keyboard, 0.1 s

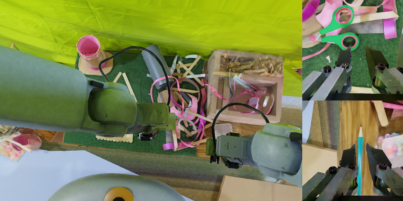R 204 740 0, -11 99 0, 11 1 99, 15. L 22 713 69, 32 95 -1, -2 0 -100, 19. Camera 757, 0 98 21, 100 0 0

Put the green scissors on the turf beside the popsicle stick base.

R> d1 r14 w1 z6 L> d1 f4
